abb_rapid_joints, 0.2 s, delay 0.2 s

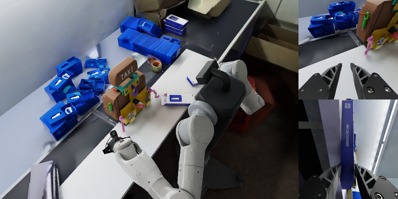R joints 55 74 -47 -59 -85 -39 -57, 168 -566 14, 98 -22 0, -1 -1 100, 29. L joints -33 28 45 -127 -60 40 -12, 368 325 165, 65 -29 -71, -42 -91 -1, 22. Camera -124 705 1227, 36 -53 -77, -83 -56 0
T_ROB_R: MoveAbsJ [54.9,74.0,-46.9,-58.8,-84.6,-38.5,-56.6], vmax, fine, tool0;
T_ROB_R: g_MoveTo 28.7;
T_ROB_L: MoveAbsJ [-33.1,27.8,45.1,-126.6,-59.6,40.2,-11.6], vmax, fine, tool0;
T_ROB_L: g_MoveTo 22.1;

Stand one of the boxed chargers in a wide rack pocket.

T_ROB_R: MoveAbsJ [53.1,75.2,-45.5,-62.9,-83.0,-39.4,-53.5], vmax, fine, tool0;
T_ROB_R: g_MoveTo 21.1;
T_ROB_L: g_MoveTo 22.5;
